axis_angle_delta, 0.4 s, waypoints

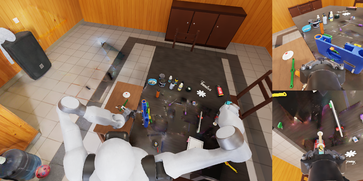R 399 -778 187, 32 -39 -86, 77 64 0, 16. L 514 -81 96, 66 -45 -60, -66 -74 -16, 0. Camera -119 -62 1162, 63 -1 -77, 1 -100 2

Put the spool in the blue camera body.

right position: -0.2 0.4 0.5; rotation: 0.52 -0.25 0.82 0.2; gripper: 0.0
left position: 0.0 0.0 0.0; rotation: -0.03 0.97 -0.23 0.1
